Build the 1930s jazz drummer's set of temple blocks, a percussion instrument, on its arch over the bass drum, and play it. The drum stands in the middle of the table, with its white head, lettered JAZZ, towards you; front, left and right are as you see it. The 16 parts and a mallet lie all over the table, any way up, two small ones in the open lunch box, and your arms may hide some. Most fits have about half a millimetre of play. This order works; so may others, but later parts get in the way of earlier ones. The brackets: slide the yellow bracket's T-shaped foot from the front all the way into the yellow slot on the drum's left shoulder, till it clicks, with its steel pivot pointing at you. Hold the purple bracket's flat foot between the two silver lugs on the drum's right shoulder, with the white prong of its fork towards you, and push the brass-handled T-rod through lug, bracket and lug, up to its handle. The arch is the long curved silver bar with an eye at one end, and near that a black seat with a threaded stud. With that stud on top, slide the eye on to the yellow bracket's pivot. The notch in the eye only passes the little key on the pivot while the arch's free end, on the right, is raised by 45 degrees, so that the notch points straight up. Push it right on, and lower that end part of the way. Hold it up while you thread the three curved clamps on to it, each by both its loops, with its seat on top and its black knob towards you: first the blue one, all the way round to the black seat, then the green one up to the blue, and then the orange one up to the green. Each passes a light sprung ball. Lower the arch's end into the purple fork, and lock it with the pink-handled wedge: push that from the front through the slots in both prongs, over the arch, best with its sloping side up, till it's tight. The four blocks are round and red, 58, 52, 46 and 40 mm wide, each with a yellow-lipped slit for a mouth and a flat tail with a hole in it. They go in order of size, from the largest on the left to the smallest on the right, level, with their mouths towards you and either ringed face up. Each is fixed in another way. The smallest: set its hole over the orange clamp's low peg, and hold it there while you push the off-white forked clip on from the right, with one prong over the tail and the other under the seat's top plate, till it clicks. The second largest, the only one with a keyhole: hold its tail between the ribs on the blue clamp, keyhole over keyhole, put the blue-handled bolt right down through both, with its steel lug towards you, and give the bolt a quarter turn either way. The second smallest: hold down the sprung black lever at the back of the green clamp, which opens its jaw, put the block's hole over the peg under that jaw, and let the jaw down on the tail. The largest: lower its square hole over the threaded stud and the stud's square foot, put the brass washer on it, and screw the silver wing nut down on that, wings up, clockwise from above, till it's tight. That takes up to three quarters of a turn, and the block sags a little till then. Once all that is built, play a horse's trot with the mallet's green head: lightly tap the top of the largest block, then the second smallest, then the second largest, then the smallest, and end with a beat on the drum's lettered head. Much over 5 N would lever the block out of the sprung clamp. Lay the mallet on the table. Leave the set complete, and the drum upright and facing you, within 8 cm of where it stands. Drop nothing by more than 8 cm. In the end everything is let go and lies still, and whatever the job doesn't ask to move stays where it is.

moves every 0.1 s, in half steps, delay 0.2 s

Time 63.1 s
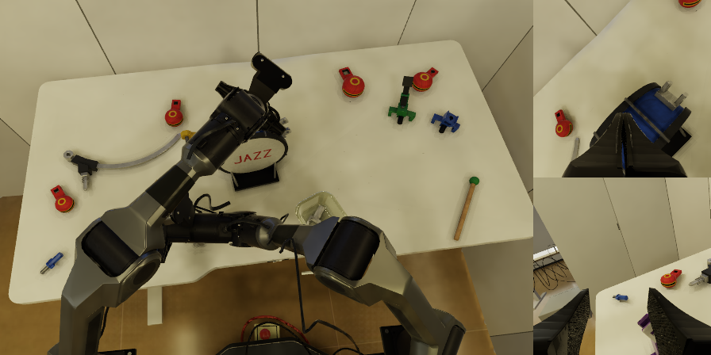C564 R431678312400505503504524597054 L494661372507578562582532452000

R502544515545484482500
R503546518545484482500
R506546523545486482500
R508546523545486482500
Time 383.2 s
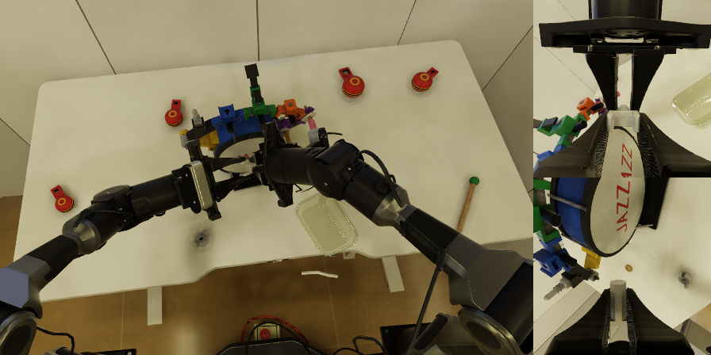C564 R494661339448576539524557421013 L492657336588521542524557422026

L503500497
L501502496
L501502496
L501500496
L501500496
L501500496
L503502497
L501502496
hold
L501500496
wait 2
L501502496
L501502496
L501502496
hold
R498500499502500501516 L501502496
R498500499502500501516
R500500500500500500512
R502504501
R502504499
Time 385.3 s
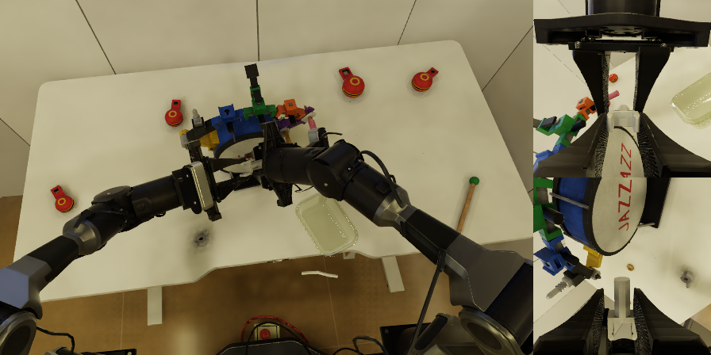C564 R493661340447575540523558422027 L492658336588521543524557422026

R502504499
R502504499
R502504499
R502504499
R502504499
R502504499
R502504499
R502504501
R502504501
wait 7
R513486491
R526470481
R537458473
R543454473
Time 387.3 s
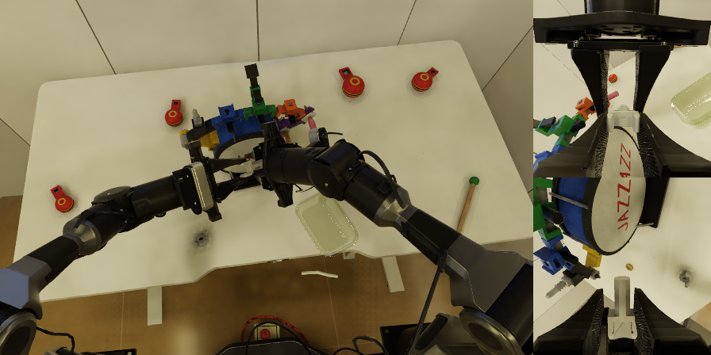C564 R494659338447575539524557422028 L492658335588521542524557421026

R534472485
R522490496
R515504504
R514506508
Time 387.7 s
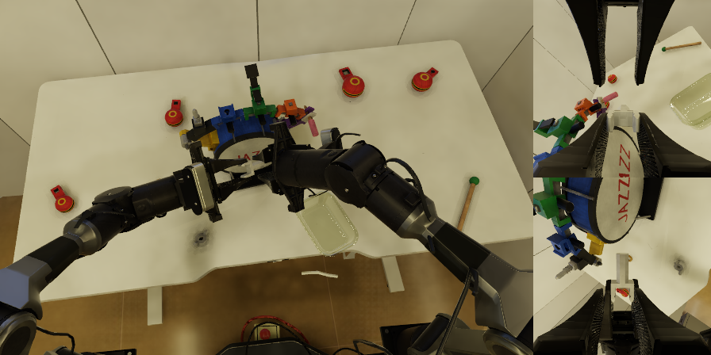C564 R497652333445575538524558422028 L492658335588521542524557421026

R514506508
R514506508
R514506508
R514506508
R514506508
R512506508
R509504505
R506504502
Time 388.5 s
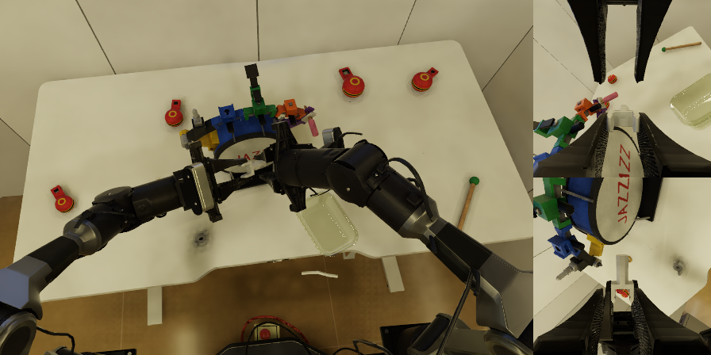C564 R498652334446575538524557422028 L492658335588521542524557421026

R504504501
R504504501
R504504501
R504504501
R504504501
R504504501
R504504501
R502504501
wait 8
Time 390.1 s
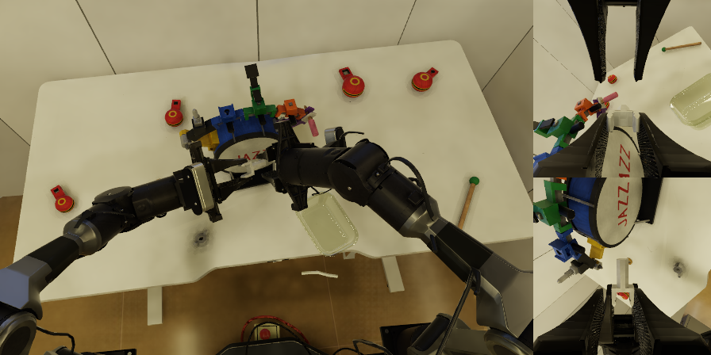C564 R499653334447575539524557421028 L492658335588521542524557421026

hold
R507486496503492503511 L493496496508502502490
R514472494505486504511 L484490489515502504490
R524450488511474505505 L471484477528502510490
R530432482513464506500 L461482468538504513490
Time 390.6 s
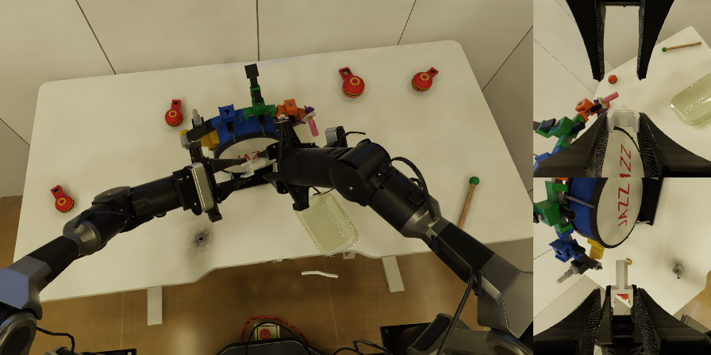C564 R500651334446575539526559423038 L491657335588520542523559423026

R521444485511470505500 L472488475528504510490
R520436483512468508500 L470486473530504511490
R524428482514464508500 L463484469533504514490
R518442487510472507500 L472488473526504510490
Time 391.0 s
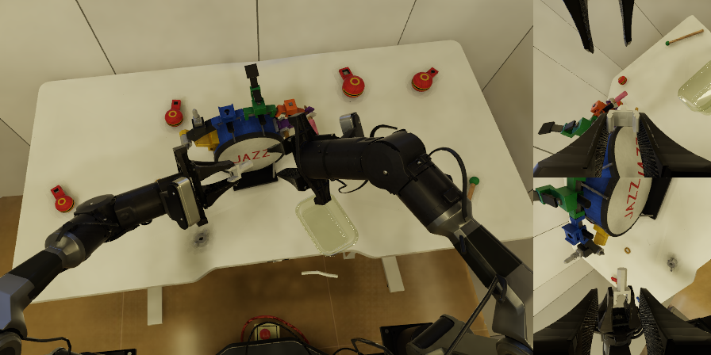C564 R505644332438572532536562431038 L486654331588518544518573435026

R511440491514468508500 L470488473528504510490
R509440498516466509500 L465486469534502512490
R488456526521464512500 L460482466539504515490
R465478550523464515500 L460482466541504516490
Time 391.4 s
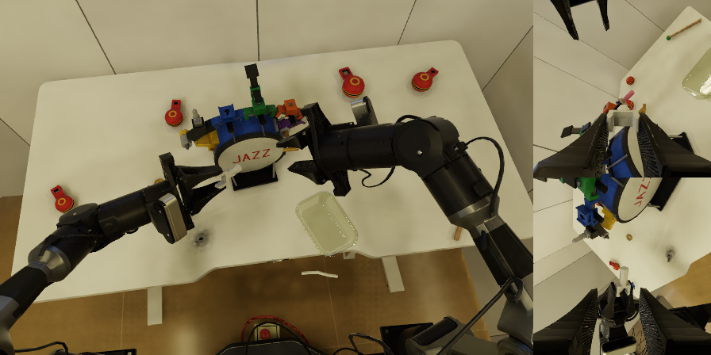C564 R509634331430567526544569442038 L480650326588515546512585449026

R460496553518474511500 L470488473530504513490
R460502551516480511500 L469488470532504511490
R463500550516482511500 L462484466536504512490
R474494540514488510500 L473480480540504514490
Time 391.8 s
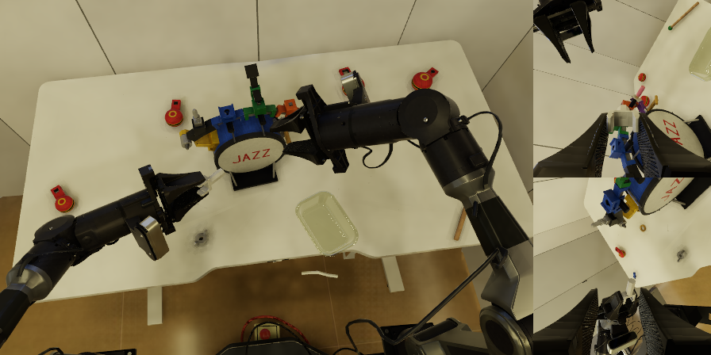C564 R503632337423561520548576456038 L474647322587512547505594467026

R486492527508494507500 L489478495542506514490
R493492517505500506500 L518478524537506511490
R494490513 L536476548531506507490
R495492511 L546478563526506503490
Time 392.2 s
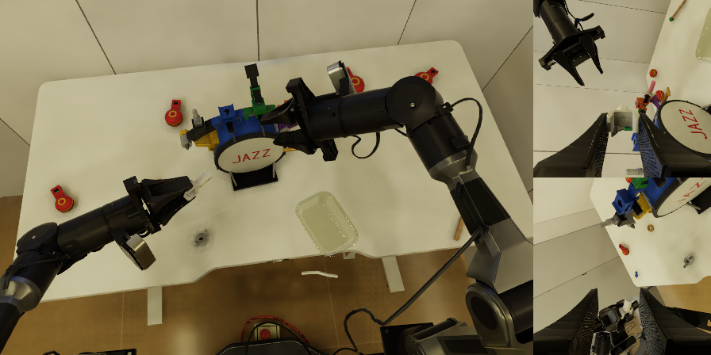C564 R501633340420558518548579462038 L471643320588507546497599490026

R495492511 L547482570522502502490
R495492509 L543486567518500503490
R495492509 L539488559516500503490
R495492509 L532492549512500503490
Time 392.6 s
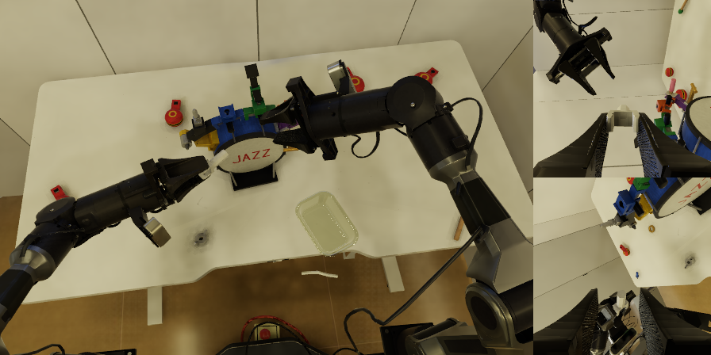C564 R501633341420558518548579462038 L479638329590502543496600505026

R495492509 L526494541510500503490
R495492509 L522496533508498502490
R497494510 L519498528
R498496508 L518500526504498501490
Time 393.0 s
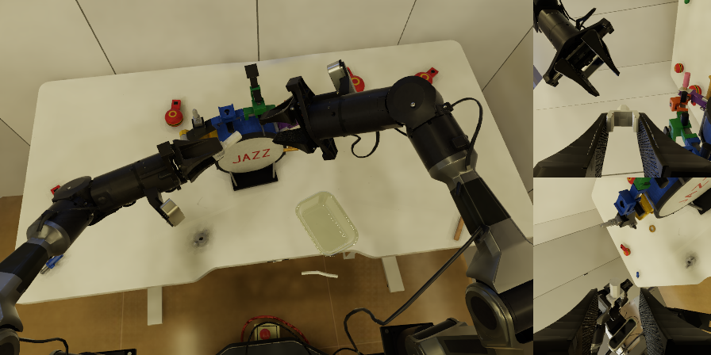C564 R500632341420557519547579462038 L484637335591500541495599512026

R498498506 L516500525
R499500504 L514500525504498501490
L514500523
L512502522504498501490
